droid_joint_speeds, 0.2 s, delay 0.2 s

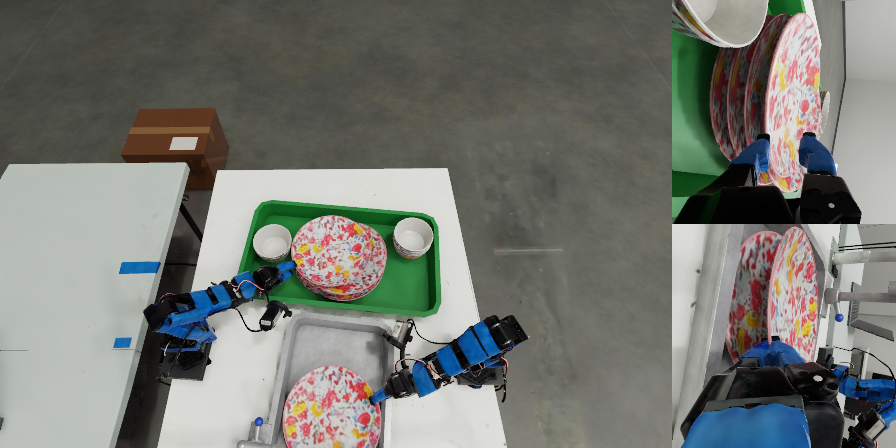R joints -22 -31 75 -14 -2, -102 -99 92, -36 79 -49, -13 48 87, 2. L joints -40 -18 62 -21 3, 170 111 113, 58 -72 -39, 25 -30 92, 29. Camera -199 -33 934, 53 4 -85, 5 -100 -1

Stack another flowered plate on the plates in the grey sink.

[0.00, 0.42, 0.02, -0.43, -0.01, 1.00, -0.01, 0.36, -0.21, -0.09, -0.01, 0.74]
